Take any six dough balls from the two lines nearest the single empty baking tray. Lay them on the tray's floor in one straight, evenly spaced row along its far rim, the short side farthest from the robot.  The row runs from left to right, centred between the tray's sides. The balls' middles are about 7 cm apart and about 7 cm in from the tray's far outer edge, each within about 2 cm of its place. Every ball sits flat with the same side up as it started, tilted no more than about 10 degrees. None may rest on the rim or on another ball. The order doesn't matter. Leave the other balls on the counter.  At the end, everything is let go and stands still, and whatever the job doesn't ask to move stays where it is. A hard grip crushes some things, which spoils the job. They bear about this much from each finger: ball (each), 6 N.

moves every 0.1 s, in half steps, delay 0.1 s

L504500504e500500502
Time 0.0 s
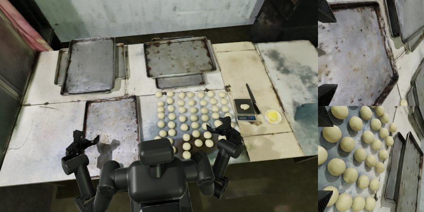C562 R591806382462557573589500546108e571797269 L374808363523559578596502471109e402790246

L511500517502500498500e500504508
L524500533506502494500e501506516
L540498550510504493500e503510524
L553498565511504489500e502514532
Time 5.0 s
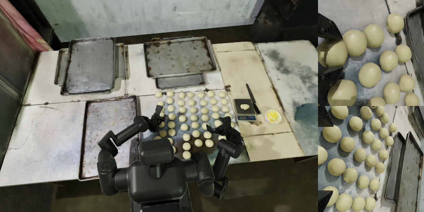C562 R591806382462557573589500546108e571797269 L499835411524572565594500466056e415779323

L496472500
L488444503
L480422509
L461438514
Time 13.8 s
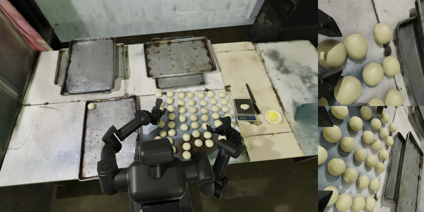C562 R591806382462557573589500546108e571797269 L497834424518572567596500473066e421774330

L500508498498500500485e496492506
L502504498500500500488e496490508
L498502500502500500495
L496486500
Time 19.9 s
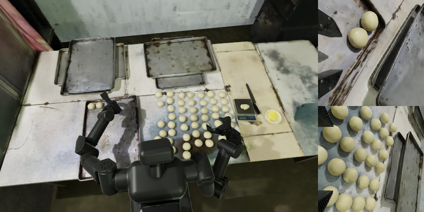C562 R591806382462557573589500546108e571797269 L389822426453572551574500567065e387768315

L643504449500538500500
L637504449500540500500
L639504449500542500500
L635502451500542500500
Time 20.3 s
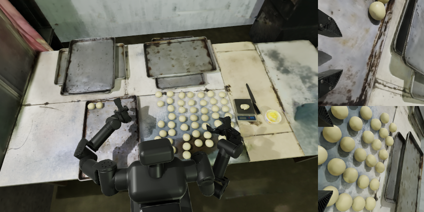C562 R591806382462557573589500546108e571797269 L416822416469572562589500545065e386771309

L637502451498542500500
L635500451500542500500
L639498451500542500500
L641500449500540500500
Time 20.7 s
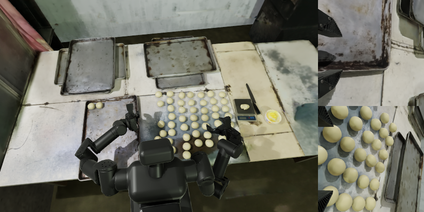C562 R591806382462557573589500546108e571797269 L443823407488572568598501517065e387773308

L643498451500540498500
L643498451500538498500
L639496451500534500500
L637496451500530500500
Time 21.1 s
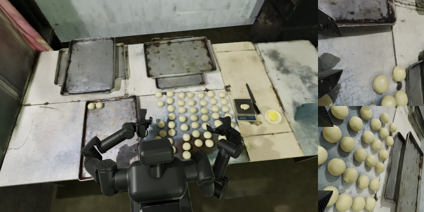C562 R591806382462557573589500546108e571797269 L471823397506572569600500491065e394777312

L630496454502526500500
L602498465500518500500
L573500474500512500500
L533500490
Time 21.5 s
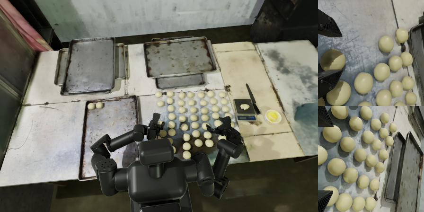C562 R591806382462557573589500546108e571797269 L494823389517572567597500475065e404780317

L512500497
hold
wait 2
L504520510
L505544520
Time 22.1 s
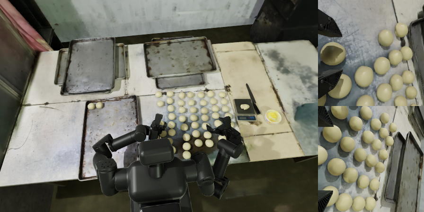C562 R591806382462557573589500546108e571797269 L497823388518572567596500474065e406781317

L503556516
L502554508
L502542500
L502530498
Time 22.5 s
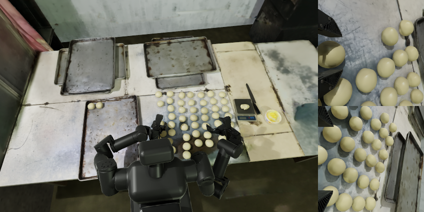C562 R591806382462557573589500546108e571797269 L497832391518572567596501474065e408782317

L502516498498500500483
L500506498498500500483
L502502498500500498487
L500502498500500498495
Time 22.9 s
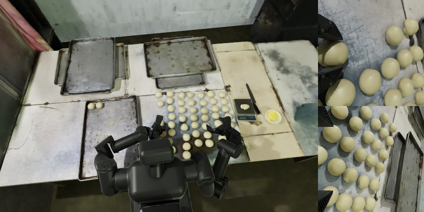C562 R591806382462557573589500546108e571797269 L497835391518572567596500474053e408783316

L500486498
L498470498
L490442507
L479426515
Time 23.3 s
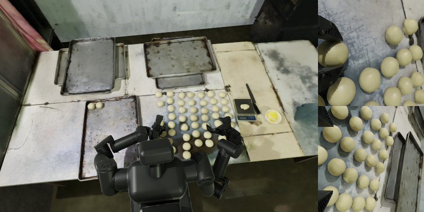C562 R591806382462557573589500546108e571797269 L497832390518573566596500473051e408782317

L465440522
L457464524
L467486516
L490490509
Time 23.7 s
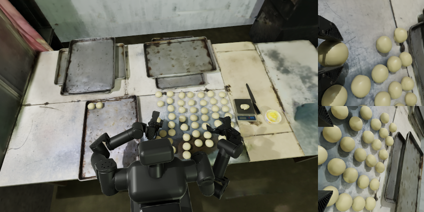C562 R591806382462557573589500546108e571797269 L491824393518573566596500473051e403778318

L502494500
L502494500
L502496502
L502496502
hold
L473498513500494500500
L445498523500490500500
L402500539500480500500
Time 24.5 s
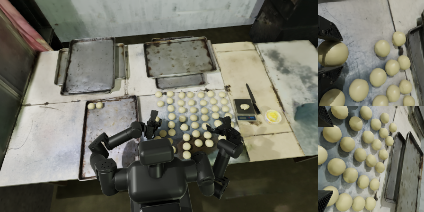C562 R591806382462557573589500546108e571797269 L487823395517572567597500476051e400777318

L379500548500472500500
L365502551500464500500
L363504551500460500500
L367504550500458502500
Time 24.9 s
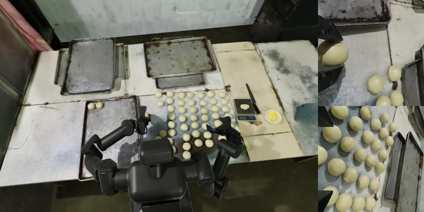C562 R591806382462557573589500546108e571797269 L464822405503572570600499496051e392774314

L373504548500458502500
L378504546498458500500
L378506546498458500500
L378502546500458500500
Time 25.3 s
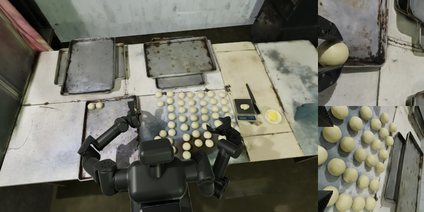C562 R591806382462557573589500546108e571797269 L442822413485572568598500521051e390773312

L378500546500458500500
L375500550500458500500
L371500552500456500500
L365500551500458500500
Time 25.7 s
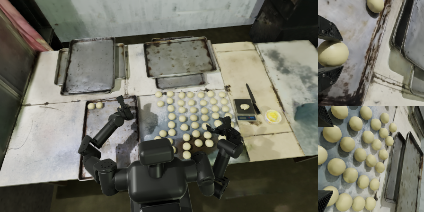C562 R591806382462557573589500546108e571797269 L414823424464572559585500552051e391772315

L363500553500462500500
L371516550500470500500
L382530546500476500500
L423546528500486500500
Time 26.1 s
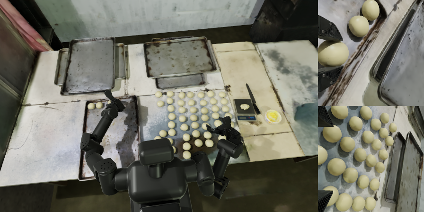C562 R591806382462557573589500546108e571797269 L388825434451572549571500570051e395768321

L459550514
L490546502
L496534498
L498518498500500502513
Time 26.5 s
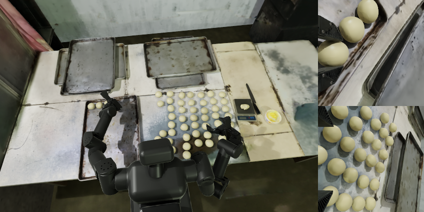C562 R591806382462557573589500546108e571797269 L380833437449572548568499573051e398768325

L500512496498500502513
L500506498498500500510
L500506498
hold
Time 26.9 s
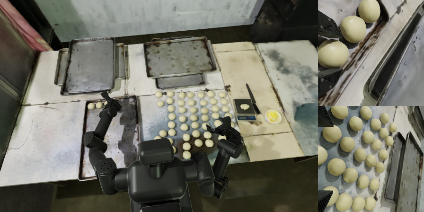C562 R591806382462557573589500546108e571797269 L380835437449572547568500573062e399768325

L502504498
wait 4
L500484500
L500468500
L518444503502504500500
L538430504502506500500
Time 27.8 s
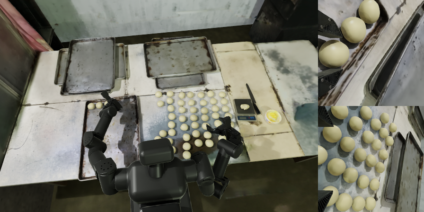C562 R591806382462557573589500546108e571797269 L381832436449573546568501573062e398768325

L584444504504516500507
L616460504504524500507
L636486497502532502506
L642498497502538502500
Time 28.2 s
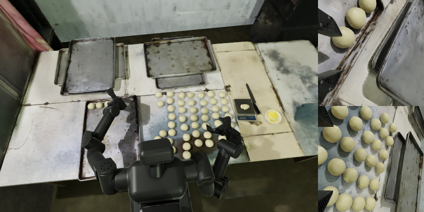C562 R591806382462557573589500546108e571797269 L398822437455571554577500564068e397768324

L640502495502540502500
L632500497502540500500
L626500498502540500500
L622498498504540502500
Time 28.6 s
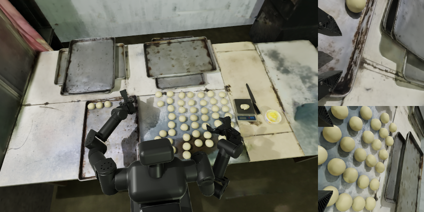C562 R591806382462557573589500546108e571797269 L422822436469571563590500544069e399770324

L622494498504540502500
L622494498504540500500
L622494500504540500500
L624496498504540500500
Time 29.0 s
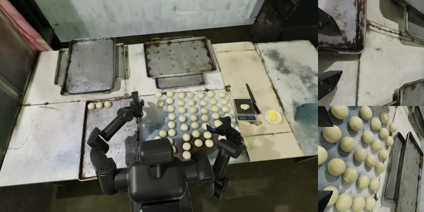C562 R591806382462557573589500546108e571797269 L450823436490569572599500514069e403770326

L632496499504540500500
L634496499502538502500
L632496499502532502500
L626494498504528500500
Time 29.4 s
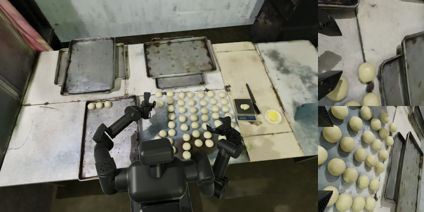C562 R591806382462557573589500546108e571797269 L474823435508568573599500489069e409768331

L596498499502520500500
L568498499502512502500
L530496503
L510498502
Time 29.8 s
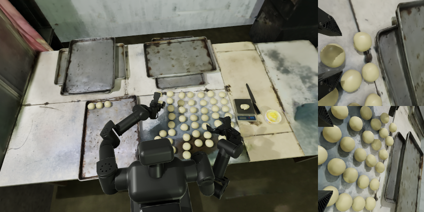C562 R591806382462557573589500546108e571797269 L495823434519567572597500474069e420767335

L496498504
L498498502
hold
L498498502
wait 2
L501520512
L505542524
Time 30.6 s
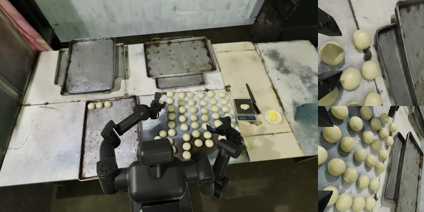C562 R591806382462557573589500546108e571797269 L496823435519567572596500474069e421767335

L503556518
L504554510
L500546502
L502534496
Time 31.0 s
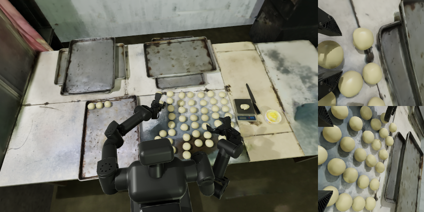C562 R591806382462557573589500546108e571797269 L496831439519566572596501474069e426768336

L500518496498500500482
L502510496498500498482
L502506498498500498485
L502506498498500500494e500492506
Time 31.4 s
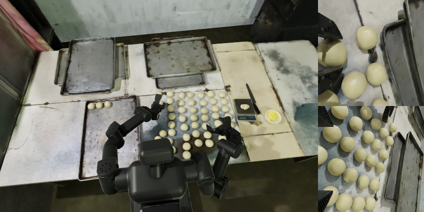C562 R591806382462557573589500546108e571797269 L496834439519567572596501474057e427769335

L500490498e494486508
L500474498
L488446501
L480426503
